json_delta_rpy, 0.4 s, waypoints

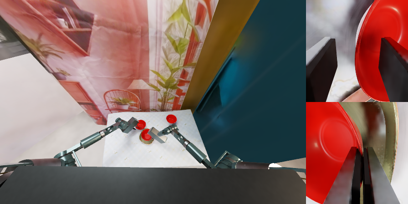R 452 13 67, 20 36 -91, -44 -80 -41, 1. L 556 182 52, 26 -32 -91, 59 -70 41, 31. Base. Camera 109 1 949, 66 1 -75, 1 -100 0

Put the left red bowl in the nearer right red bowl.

{"right": {"position": {"x": 9.2, "y": -27.3, "z": 27.4}, "rotation": {"roll": 0.0, "pitch": -0.4, "yaw": -0.8}, "grip": 0.38}, "left": {"grip": 0.00}}
